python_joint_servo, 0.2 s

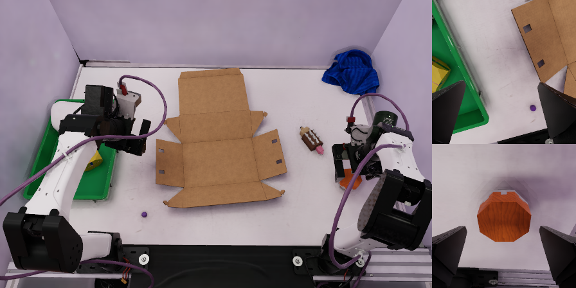R joints -22 85 57 -51 -6 -27, 241 -403 69, 23 2 -97, 8 -100 0, 93. L joints -5 73 66 -50 9 13, 294 268 169, 53 -19 -83, -34 -94 0, 93. Camera -178 9 943, 52 1 -85, 1 -100 0
right.servo_j([-0.382, 1.477, 1.003, -0.892, -0.101, -0.464])
right.gripper.move(0.093)
left.servo_j([-0.082, 1.277, 1.147, -0.870, 0.159, 0.228])
left.gripper.move(0.093)

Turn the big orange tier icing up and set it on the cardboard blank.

right.servo_j([-0.381, 1.490, 0.977, -0.837, -0.111, -0.468])
